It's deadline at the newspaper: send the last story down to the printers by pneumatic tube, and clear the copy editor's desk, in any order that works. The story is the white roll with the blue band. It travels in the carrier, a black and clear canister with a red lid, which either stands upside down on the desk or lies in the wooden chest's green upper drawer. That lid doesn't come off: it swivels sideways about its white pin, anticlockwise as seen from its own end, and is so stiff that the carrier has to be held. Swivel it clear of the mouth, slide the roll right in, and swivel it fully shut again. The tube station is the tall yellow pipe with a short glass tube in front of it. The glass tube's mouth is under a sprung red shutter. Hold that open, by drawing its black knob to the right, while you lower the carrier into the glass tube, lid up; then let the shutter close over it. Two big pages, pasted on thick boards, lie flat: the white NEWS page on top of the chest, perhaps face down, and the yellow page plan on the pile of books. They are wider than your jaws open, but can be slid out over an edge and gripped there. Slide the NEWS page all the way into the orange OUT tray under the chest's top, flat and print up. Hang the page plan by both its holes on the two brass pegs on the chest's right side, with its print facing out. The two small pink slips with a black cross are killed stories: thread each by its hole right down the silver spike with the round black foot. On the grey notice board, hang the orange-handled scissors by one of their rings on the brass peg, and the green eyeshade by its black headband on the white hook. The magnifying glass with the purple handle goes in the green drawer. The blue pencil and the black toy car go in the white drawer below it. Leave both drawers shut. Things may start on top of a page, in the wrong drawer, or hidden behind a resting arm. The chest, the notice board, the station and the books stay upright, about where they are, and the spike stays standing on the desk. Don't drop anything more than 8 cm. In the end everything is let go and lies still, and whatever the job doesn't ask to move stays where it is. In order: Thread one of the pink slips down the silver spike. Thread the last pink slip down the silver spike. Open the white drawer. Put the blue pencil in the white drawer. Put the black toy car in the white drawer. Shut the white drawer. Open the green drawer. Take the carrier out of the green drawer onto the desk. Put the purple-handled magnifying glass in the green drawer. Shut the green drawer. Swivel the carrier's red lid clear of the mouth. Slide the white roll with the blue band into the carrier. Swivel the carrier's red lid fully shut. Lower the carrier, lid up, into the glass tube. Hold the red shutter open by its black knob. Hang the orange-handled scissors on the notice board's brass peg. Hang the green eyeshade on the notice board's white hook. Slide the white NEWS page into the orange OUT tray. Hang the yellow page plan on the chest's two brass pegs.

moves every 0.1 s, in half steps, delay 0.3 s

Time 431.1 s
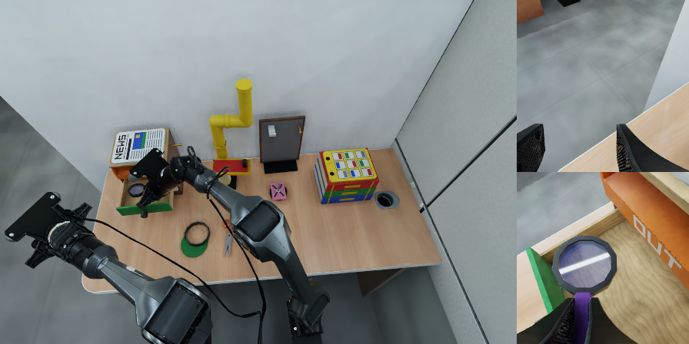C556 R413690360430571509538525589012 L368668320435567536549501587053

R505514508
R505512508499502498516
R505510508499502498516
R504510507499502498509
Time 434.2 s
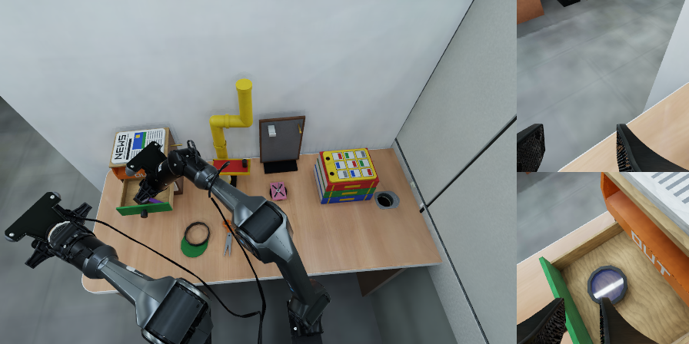C556 R414680358431572512540524589023 L368668320435567536549501587053

R488526441524526501490
R487524439527526501494
R486524442527526504495
R486524442527526504500
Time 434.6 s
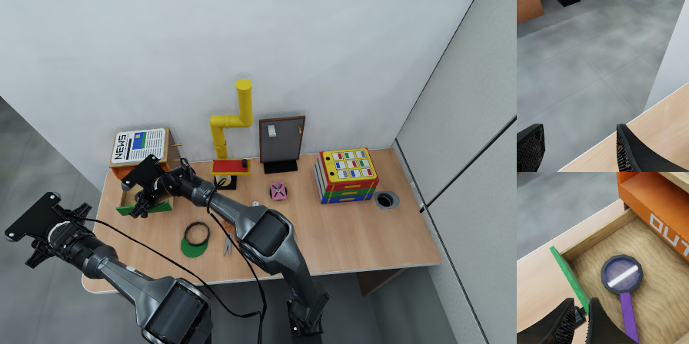C556 R413684349434571524548516586008 L368668320435567536549501587053

R488534460519520504500
R490546478515514505500
R492554503509506503500
R494564520
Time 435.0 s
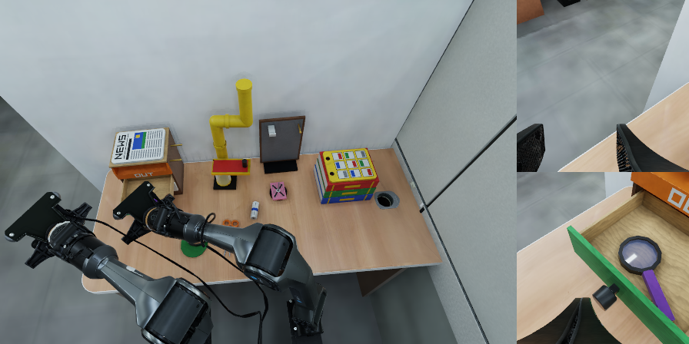C556 R411688338439567543560503580000 L368668320435567536549501587053

R493554540
R496538560
R494522575
R491508582
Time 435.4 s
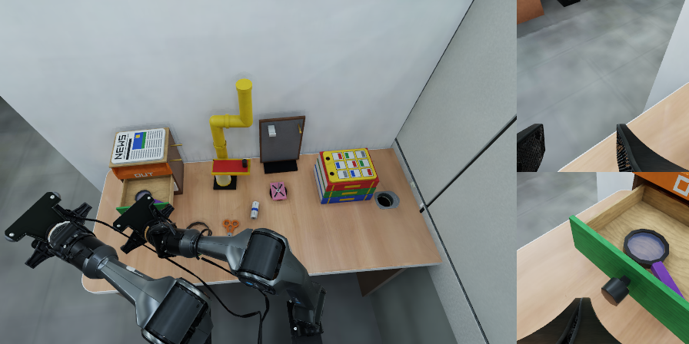C556 R410695340439563548563501578000 L368668320435567536549501587053

R491506582
R492506576
R495508558
R497508550
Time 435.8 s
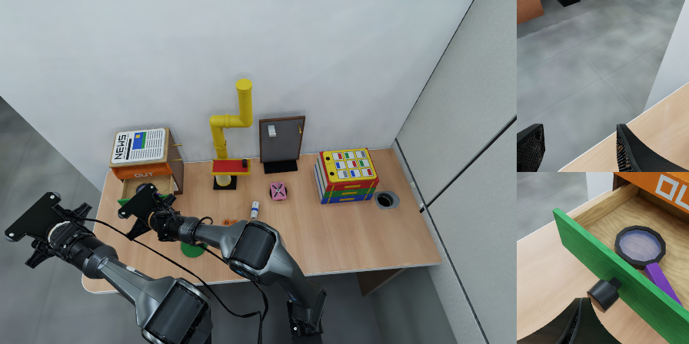C556 R409697352440564548563501578000 L368668320435567536549501587053

R497508543
R497508540
R500508536
R502510529
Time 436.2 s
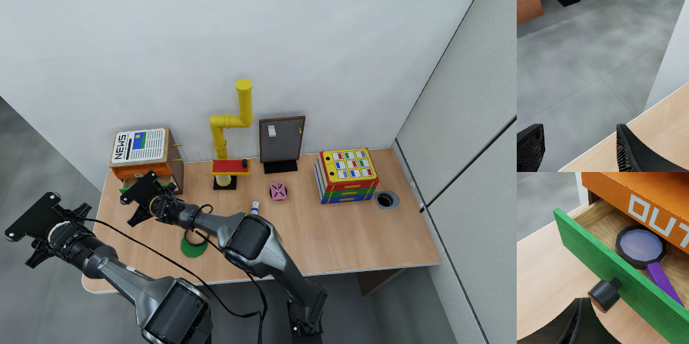C556 R408697360439564547562502578000 L368668320435567536549501587053

R504512528
R504512528
R504512528
R504510524
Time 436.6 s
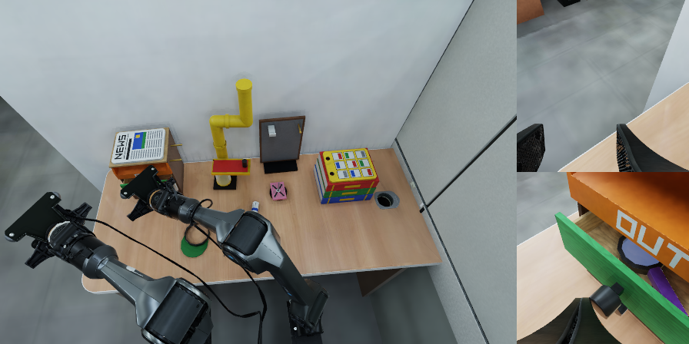C556 R407697363438563547562502579000 L368668320435567536549501587053

R504512521
R504512521
R505512518
R505512516
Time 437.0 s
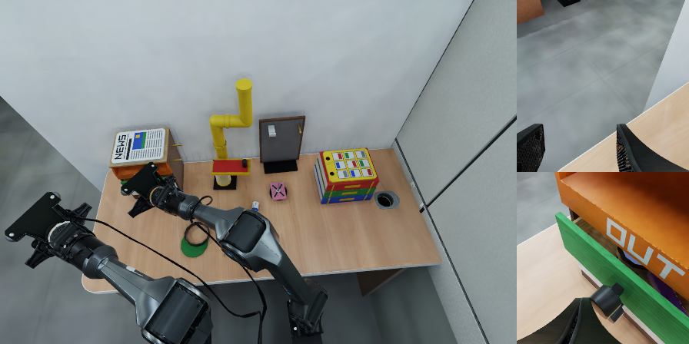C556 R407697365439564547562502579000 L368668320435567536549501587053

R506512513
R506512513
R507512510
R505510508
